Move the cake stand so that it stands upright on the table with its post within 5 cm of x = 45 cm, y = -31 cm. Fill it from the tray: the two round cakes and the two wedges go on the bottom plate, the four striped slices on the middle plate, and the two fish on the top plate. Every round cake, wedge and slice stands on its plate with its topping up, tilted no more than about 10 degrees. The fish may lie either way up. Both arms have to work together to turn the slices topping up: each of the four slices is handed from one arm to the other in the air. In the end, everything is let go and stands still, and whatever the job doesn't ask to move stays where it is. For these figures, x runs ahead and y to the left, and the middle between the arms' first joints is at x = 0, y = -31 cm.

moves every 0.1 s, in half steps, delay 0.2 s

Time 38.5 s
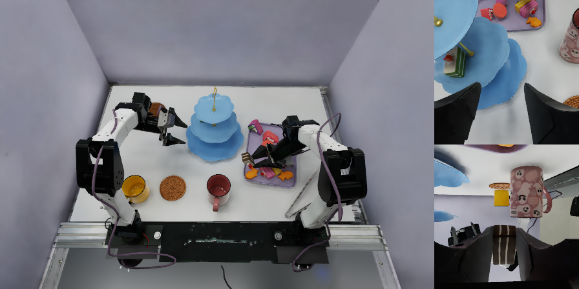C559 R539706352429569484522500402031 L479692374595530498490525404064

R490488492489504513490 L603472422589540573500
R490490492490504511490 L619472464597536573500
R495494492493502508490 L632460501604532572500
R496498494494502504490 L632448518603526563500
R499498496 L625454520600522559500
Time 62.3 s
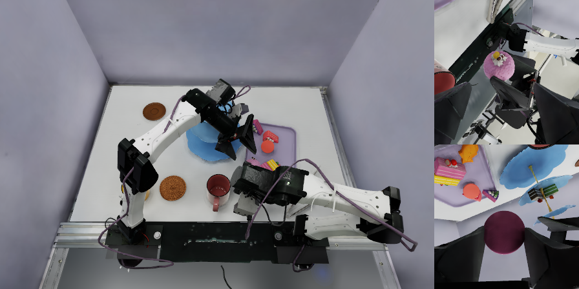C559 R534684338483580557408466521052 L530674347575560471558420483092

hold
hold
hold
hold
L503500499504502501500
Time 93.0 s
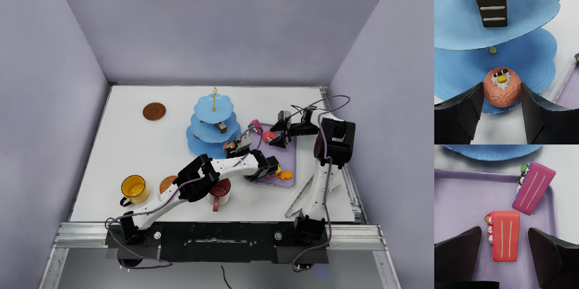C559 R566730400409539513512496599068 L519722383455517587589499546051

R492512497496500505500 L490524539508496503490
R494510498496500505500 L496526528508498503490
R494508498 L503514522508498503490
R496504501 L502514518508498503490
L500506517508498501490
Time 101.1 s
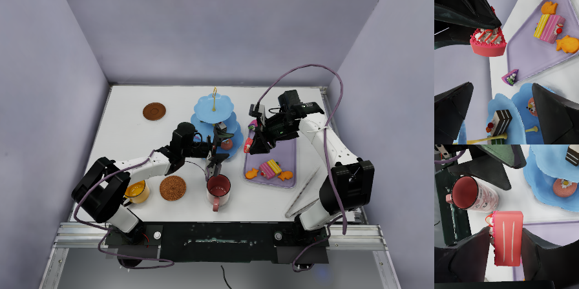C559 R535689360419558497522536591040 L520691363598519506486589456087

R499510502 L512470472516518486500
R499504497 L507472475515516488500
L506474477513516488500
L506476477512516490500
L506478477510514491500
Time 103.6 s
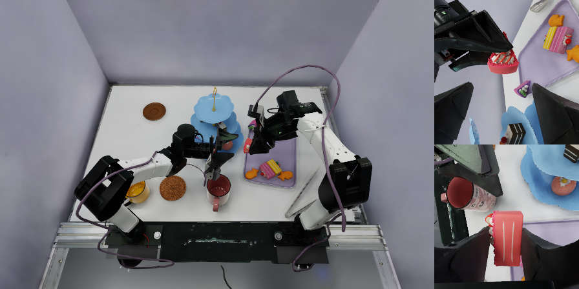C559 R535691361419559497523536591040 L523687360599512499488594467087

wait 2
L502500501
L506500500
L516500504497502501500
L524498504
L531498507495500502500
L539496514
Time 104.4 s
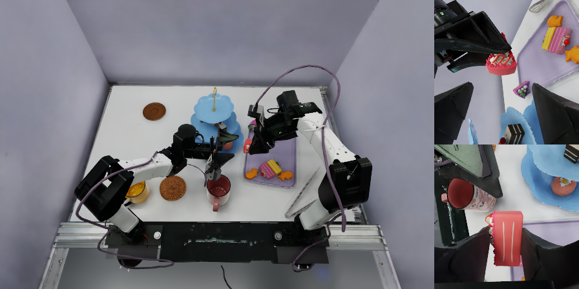C559 R535691361419559497522536591040 L524688359599513498488593466087

L543496516
L541500517
L539500516
L537496515
L530490517
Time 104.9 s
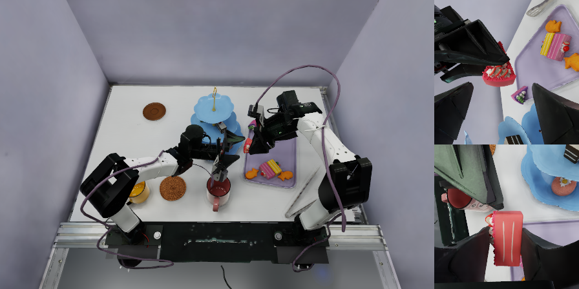C559 R535691361419559497522536591040 L530689358599514497485592465087

L526488516
L519488518
L515488516
L514488516
L514486514
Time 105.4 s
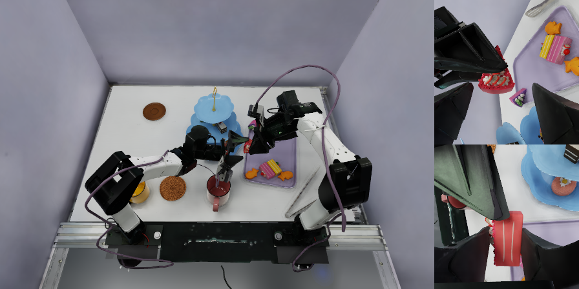C559 R535691361419559497522536591040 L533690358599515498485592464087

L512486513
L512486513
L510486512
L507490509
L502492505
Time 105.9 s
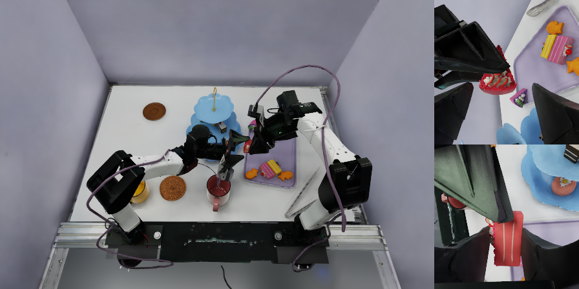C559 R535691361419559497522536591040 L534689359599515498485592463087

L501494503
L500496500
hold
hold
hold
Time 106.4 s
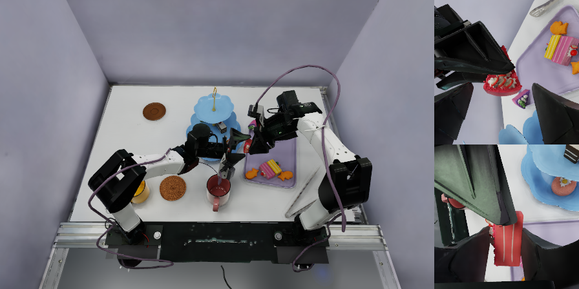C559 R535691361419559497522536591040 L535688360599514498487592464087

hold
L500500500500500500460
L500500500499500502460
L500500500499500502460
L500498500500500500460
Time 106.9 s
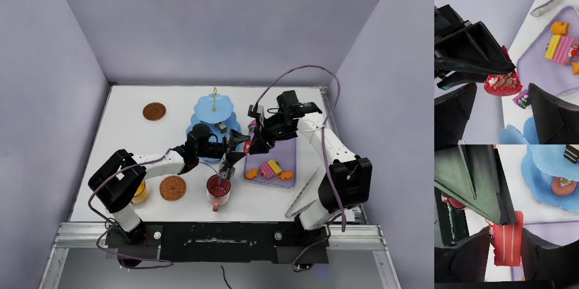C559 R535691361419559497522536591040 L535688360599514498487592464063

L500498500500500500460
L500498500500500500460
L500498500500500500460
L500498500500500500460
hold
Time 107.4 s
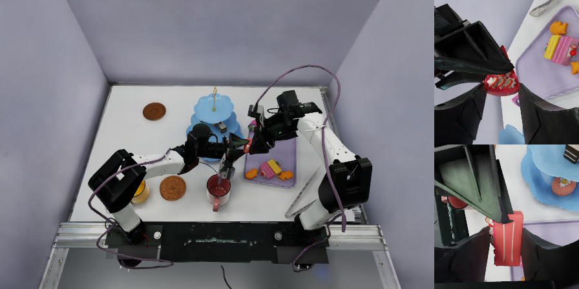C559 R535691361419559497522536591040 L535688360599514498486592464046

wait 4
R502500501
R515488505502502501516
R528476510504502499516
R546468514502502501516 L497498501
R556460522502502505500 L494502500
R564472551509506505505 L461504496496500499490
R569496574511508506505 L428502493492498497490
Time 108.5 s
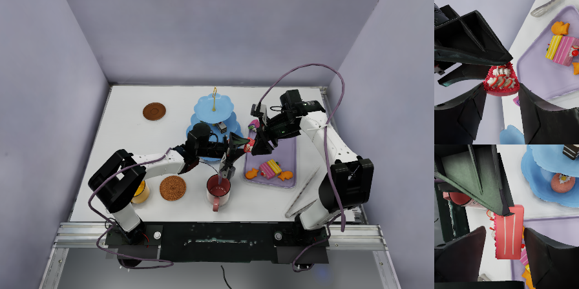C559 R539688361419559498523535591055 L535688360599514498487592464046

R566540607511518504500 L380512491484494496490
R563570631514526503500 L346518491476490496490
R547590653523534500500 L329528485466486494490
R534600670531538496500 L326538482458484493490
R514608673537540498500 L329550472443478492490
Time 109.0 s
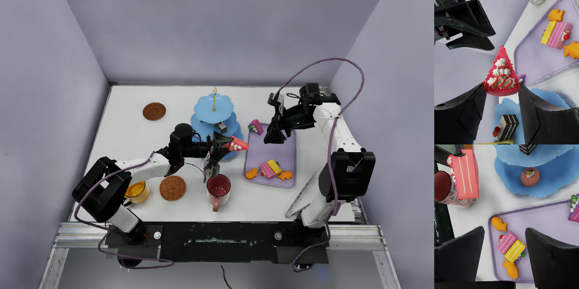C559 R551690376418557511532529590060 L517688362599513506491590457046

R502608682541542498500 L334558470429474489490
R502602665541540498500 L355570473414460484490
R501592651539536497500 L374582478401450481490
R508560620535530498500 L410588491397442473490
R510536595530524498500 L431584507396434469490
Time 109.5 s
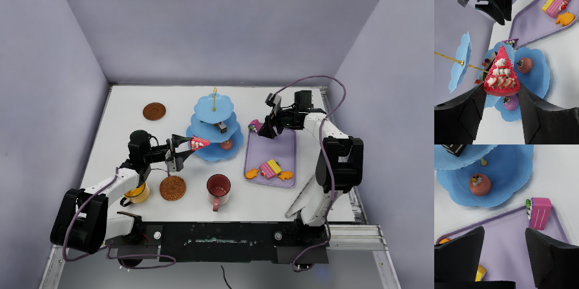C559 R552710398422553534548516586060 L483692364595510529512573433046

R512516568524518498500 L442592526402430466490
R509510550516512497500 L441594538409428469490
R509514535510510497500 L449586535429440474490
R509520527503510497500 L460574524445452480490
R510522525501510496500 L473548509468470488490
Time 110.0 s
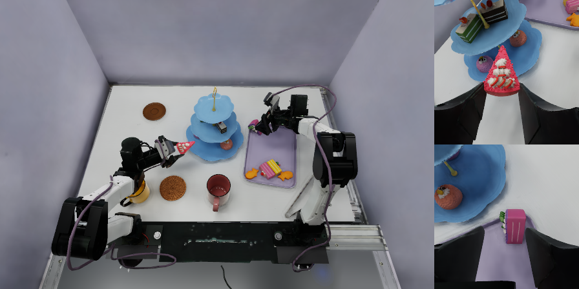C559 R552714408425547547555504584060 L471704368582518555550526417046

R510524520501510496500 L481530500484482492490
R508524518499508497500 L487524495492490497490
R507514511 L490522492494494498490
R504504508 L491524490496496499490
R501496504 L493524491
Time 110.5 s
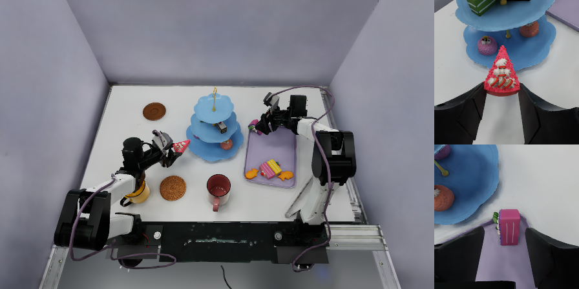C559 R553717411427547549557503582060 L468708372574523563563509423046

R499494502 L495520492
R500494500 L497510497
R500496500
R500496500
R500496500
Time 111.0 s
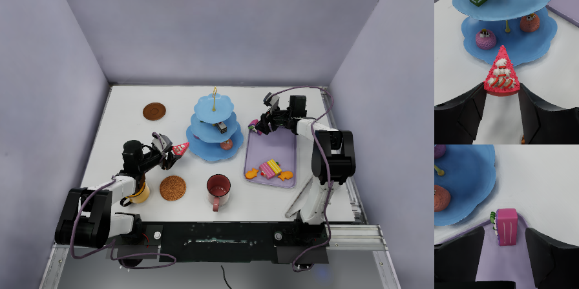C559 R553718412428547550559503581060 L467711370573524564564507424046

R500496500
R500496500
R500496500
R500496500
R498496499
R500496500
R500496500
R500496500
R500496500
hold
R500496500
R500496500
R500496500
R499496502
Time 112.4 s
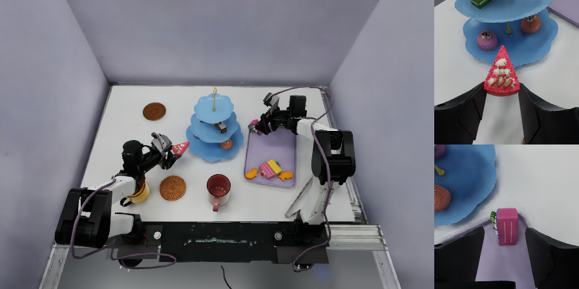C559 R553718411428548550559504581060 L467711371573523564565508424046

R497502501502496501500 L508502501
R495510502503494503500 L516502504
R494526500502494505500 L528498517501500498490
R494542498501494504500 L536490530506498496490
R497556503 L542484543508496495490
R497566501 L543474556513492492490
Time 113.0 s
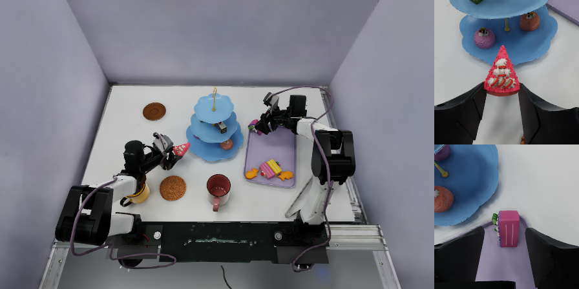C559 R552717411426546549556504582060 L468714370573526563564505423046

R497566501500498500500 L545464565516490491490
R496564501 L546462568519490490490
R494560498 L544462567518490492490
R492556497503500499500 L545464565518492492490
R494550494 L545464565518494492490
